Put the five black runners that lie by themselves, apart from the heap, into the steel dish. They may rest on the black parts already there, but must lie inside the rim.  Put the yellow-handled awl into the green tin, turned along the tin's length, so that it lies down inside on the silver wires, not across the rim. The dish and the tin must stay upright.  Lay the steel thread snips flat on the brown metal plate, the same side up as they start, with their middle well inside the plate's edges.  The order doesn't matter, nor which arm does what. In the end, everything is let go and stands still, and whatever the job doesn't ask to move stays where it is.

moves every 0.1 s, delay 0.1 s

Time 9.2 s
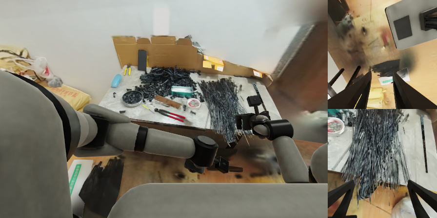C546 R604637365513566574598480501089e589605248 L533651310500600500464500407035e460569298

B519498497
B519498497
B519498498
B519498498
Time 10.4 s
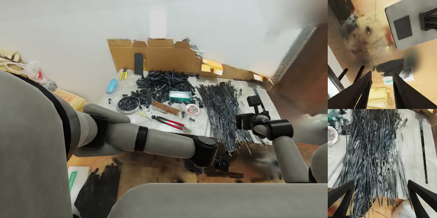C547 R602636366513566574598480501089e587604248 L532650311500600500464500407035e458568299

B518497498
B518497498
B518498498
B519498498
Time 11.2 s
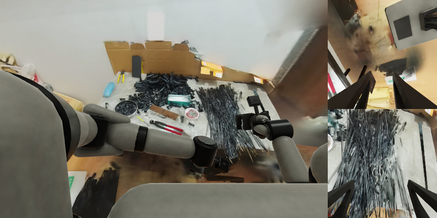C546 R603636367512566574598480502089e589604250 L533650312500600500465500406035e460568299

B519497497
B519498498
B519498498
B519498498
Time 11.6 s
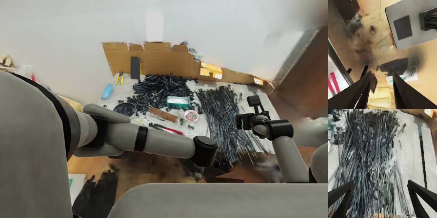C546 R603634368513566574598480501089e588602250 L532648313500600500464500407035e459566301

B519497498
B519497498
B519497498
B519498497
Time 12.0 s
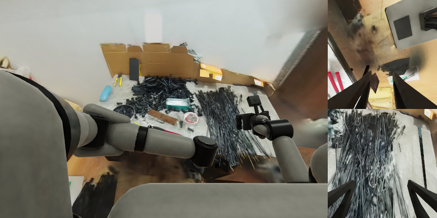C547 R601636362514566574598480500089e586604245 L531650308500600500463500407035e457568296

B519498498
B519498498
B519498498
B519497498
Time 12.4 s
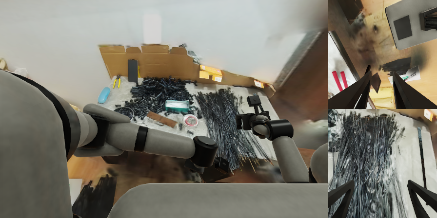C546 R607638366513566574598480502089e593606248 L537652310500600500465500406035e464570298

B519497498
B519497498
B519498498
B519498498
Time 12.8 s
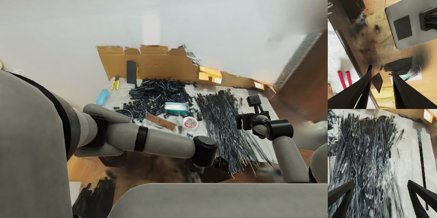C546 R600636367513566574598480501089e586604250 L530650312500600500464500407035e457568300

B518498498
B518498498
B518497498
B519497498
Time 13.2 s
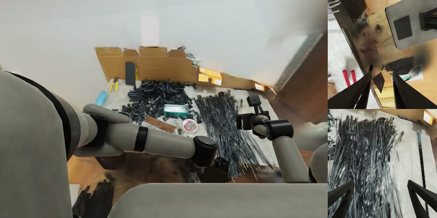C546 R602635367513566574598480502089e587603249 L532649311500600500464500407035e458567299

B519497498
B519498497
B519498497
B519498498
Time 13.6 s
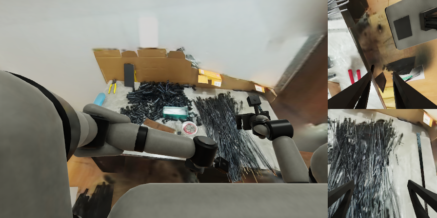C546 R597636364513566574598480501089e582604246 L526650309500600500464500407035e453568297

B519498498
B519497498
B519497498
B519497498
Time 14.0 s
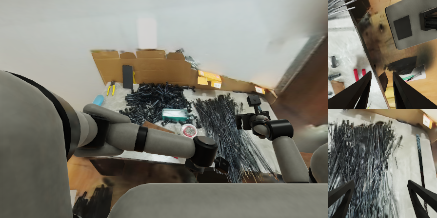C547 R601635365512566574598480502089e587603247 L531649309500600500465500406035e458567296

B519498498
B519498498
B519498498
B519498498
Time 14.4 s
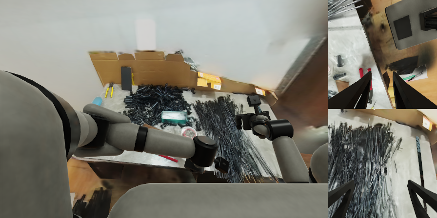C546 R603635366513566574598480501089e588603249 L532649312500600500464500407035e459567300

B519497498
B519497498
B519497498
B519498498
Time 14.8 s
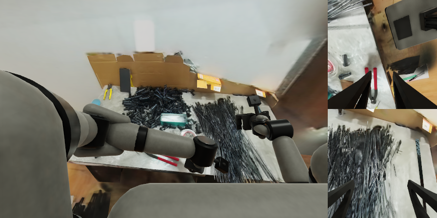C546 R602635365514566574598480500089e586603248 L531649311500600500463500407035e458567300

B519498498
B519498498
B519498498
B519497498
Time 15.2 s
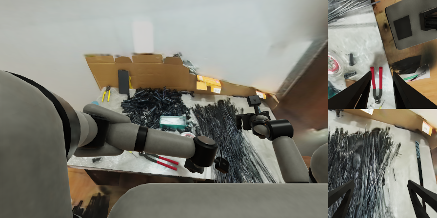C547 R604637365513566574598480501089e589605248 L533651310500600500464500407035e460569298

B519497498
B519497498
B519498498
B519498498
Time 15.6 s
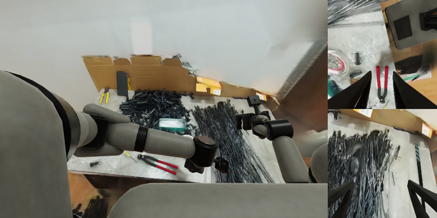C547 R607637365513566574598480501089e592605247 L536651310500600500464500407035e463569298

B519498498
B519498498
B519497498
B519497498
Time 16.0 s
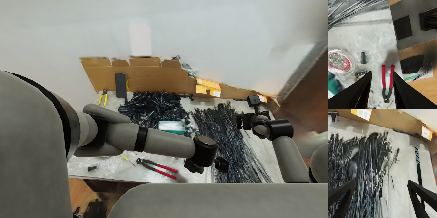C546 R598634367513566574598480501089e583602249 L528649313500600500464500407035e455566300

B519497497
B519498497
B518498498
B518498498
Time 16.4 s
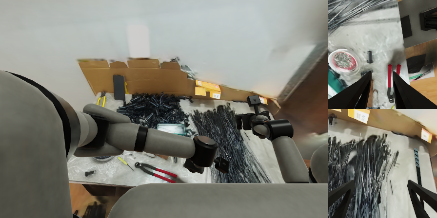C546 R601637367512566574598480502089e587605249 L531651312500600500465500406035e458569299

B518498498
B514498499
B509498499
hold
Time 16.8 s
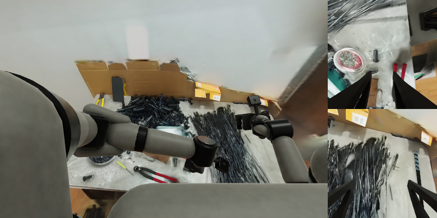C547 R601637366512566574598480502089e587605248 L531651311500600500465500406035e457569298

hold
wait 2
L499512509
L498524517
L498537514
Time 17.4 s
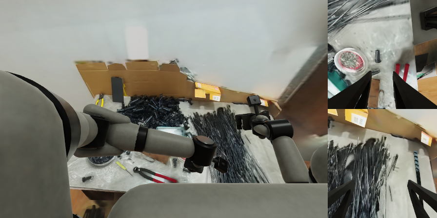C546 R603635363514566574598480500089e586603245 L531652311499600500462500407035e458568297

L502541506500499498500
L504526499
L503509499
L504498502
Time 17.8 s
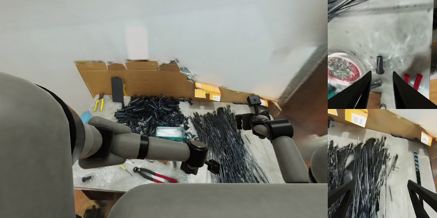C546 R603635363514566574598480500089e586603245 L530665313499600499464499407035e460574294

L504498502
L504498502
L504498502
L503499501
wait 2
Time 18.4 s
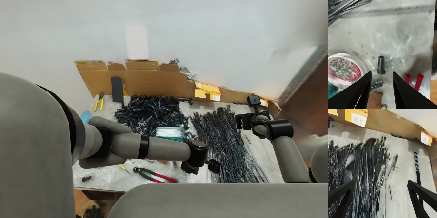C546 R603635363514566574598480500089e586603245 L530664314500600500464500407035e460574294

hold
L502507501
L502514501500499500500
L500515500
L498513498
L499511499
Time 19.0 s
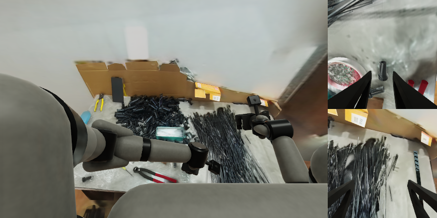C546 R603635363514566574598480500089e586603245 L531668314501600500464500407035e461576294

L498511499500499501500
L498510499
L499506500
L499506500
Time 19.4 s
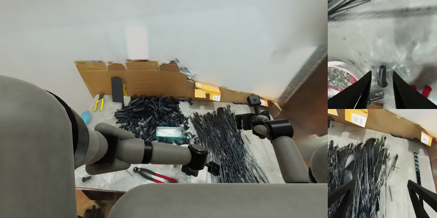C546 R603635363514566574598480500089e586603245 L531671314500600500464500407035e462578293

L498508500
L497509499
L497506499500499500465
L498503500500499500465
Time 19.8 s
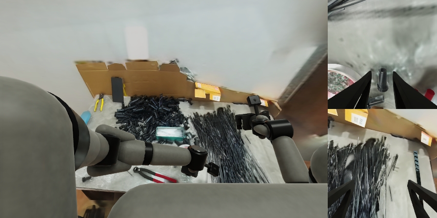C546 R603635363514566574598480500089e586603245 L532673314500600500464501407028e463579292

L498502499500499501479
L498502499499500501488
L498502499499500501488
L496502499499500501488
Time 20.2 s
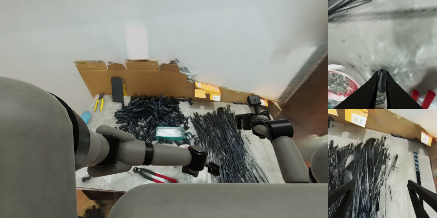C546 R603635363514566574598480500089e586603245 L532673314501600501465501406013e463579292

L497502499
L497501499
L497501499
L498501499
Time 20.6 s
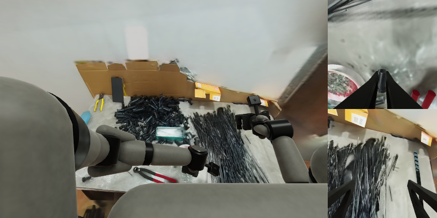C546 R603635363514566574598480500089e586603245 L532673314501600501465501406013e463579292

hold
L499490500
L500478500
L501468501
L500465501
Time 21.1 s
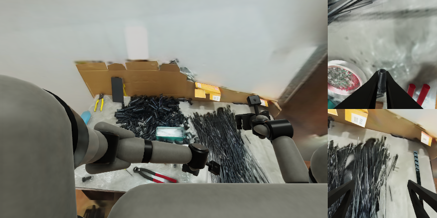C546 R603635363514566574598480500089e586603245 L532670314500600500465500406013e462578293

L481470505501498500490
L464476510501497500490
L441489516501495501490
L433496520501494501490
